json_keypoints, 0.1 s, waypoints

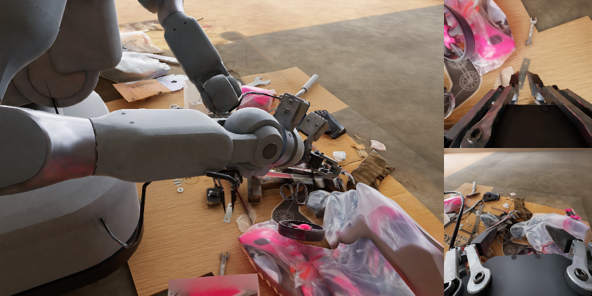R 417 -326 220, 78 24 -59, 28 -96 -2, 101. L 246 -219 40, -18 -54 -82, -93 35 -3, 18. Camera -64 -801 718, 36 72 -59, 90 -44 1
{"right": {"points": [323.8, -354.5, 290.0, 400.0, -267.9, 220.8, 433.6, -384.6, 218.5]}, "left": {"points": [267.3, -154.0, 138.8, 228.4, -212.6, 39.8, 263.5, -225.9, 41.0]}}

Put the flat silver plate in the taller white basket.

{"left": {"points": [269.0, -149.3, 148.8, 238.9, -211.1, 50.0, 257.5, -218.4, 50.8]}}
